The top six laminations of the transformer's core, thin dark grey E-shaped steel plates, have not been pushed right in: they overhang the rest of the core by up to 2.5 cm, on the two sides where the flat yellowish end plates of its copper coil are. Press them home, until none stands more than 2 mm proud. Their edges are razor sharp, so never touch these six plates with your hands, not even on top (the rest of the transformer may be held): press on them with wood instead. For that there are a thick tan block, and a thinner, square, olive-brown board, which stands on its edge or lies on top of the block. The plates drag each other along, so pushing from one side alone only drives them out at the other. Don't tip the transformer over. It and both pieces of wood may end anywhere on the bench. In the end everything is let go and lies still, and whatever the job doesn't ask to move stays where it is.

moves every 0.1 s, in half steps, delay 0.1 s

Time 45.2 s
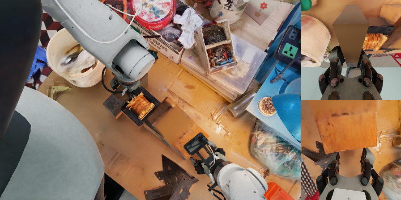C578 R540761265466584542578500563068e556644191 L479742311488599491574503432043e441617334

R509488498505498506500 L477516523
R521482487 L492516512
R532482479 L495516507
R532472479500502497507 L495514507
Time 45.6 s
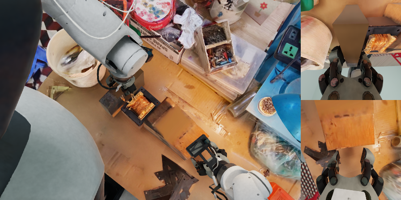C578 R541759264463582544577501563068e556642190 L476744314489599491573502432043e438618336

R525462486500502497507 L496512504
R516454494501500499511 L496506504500500500532
R514452495500500500507 L496502504500500500532
R512452495500500500510 L494466505501500501535
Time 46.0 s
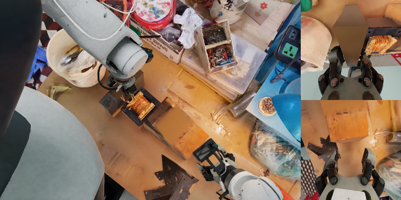C578 R545752261464582544578501563078e557636186 L476745314489599490573501432055e438618335

R513452497500500497507 L494432505501500501517
R512452495500500497511 L508416501501500499515
R510450496501500499508 L515418492503500500510
R512452495501500499511 L524420482503500500516
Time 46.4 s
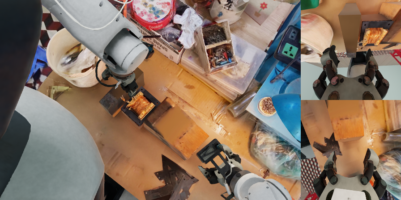C578 R546743260464582544578501563091e558629183 L477732313489599490574502432087e437609337

R513452497501500499507 L528424478500500500511
R511470498 L516456485500500500507
R508488501 L503486500
R501496501 L493502504
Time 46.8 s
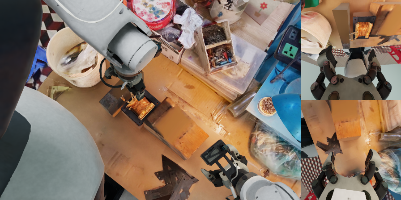C578 R548736259464582545578500563099e558624180 L482720309489599490574501433100e437601336

R501496501 L494502505
R501496501 L494504505
L494504505
L494502505
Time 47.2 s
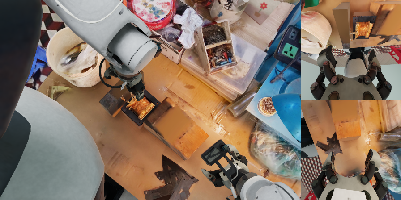C578 R548736259464582545578500563099e558624180 L482720309489599490574501433100e437601336

L497502503
hold
hold
hold
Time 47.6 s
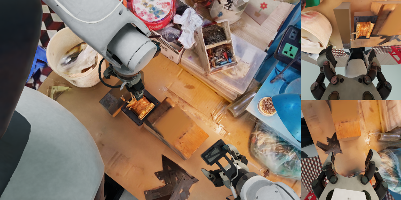C578 R548736259464582545578500563099e558623180 L481721309489599491574502433100e437601336

hold
hold
hold
hold
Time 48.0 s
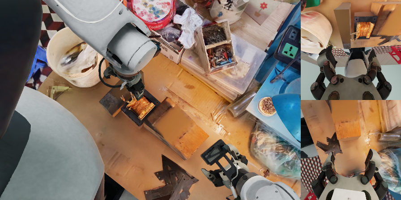C578 R548736259464582545578500563099e558623180 L481721309489599491574502433100e437601336

hold
hold
hold
hold
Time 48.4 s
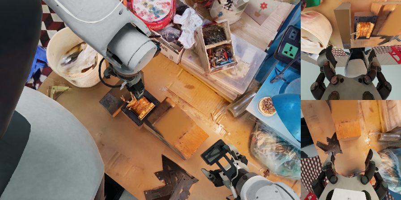C578 R548736259464582545578500563099e558623180 L481721309489599491574502433100e437601336

hold
hold
hold
